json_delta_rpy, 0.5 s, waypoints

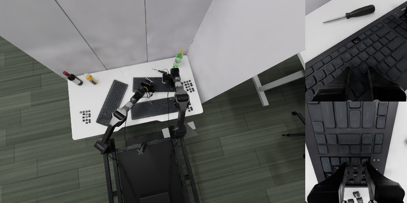R 446 -354 36, -4 0 -100, 98 -19 -4, 30. L 456 -165 25, 46 -48 -75, -72 -70 0, 31. Camera 49 -102 1230, 20 -4 -98, -19 -98 0

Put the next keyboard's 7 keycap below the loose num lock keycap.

{"right": {"position": {"x": 0.8, "y": 1.8, "z": -1.5}, "rotation": {"roll": 0.1, "pitch": -0.8, "yaw": 0.0}}, "left": {"position": {"x": -1.5, "y": 2.6, "z": -9.0}, "rotation": {"roll": 1.2, "pitch": 0.9, "yaw": 0.0}}}
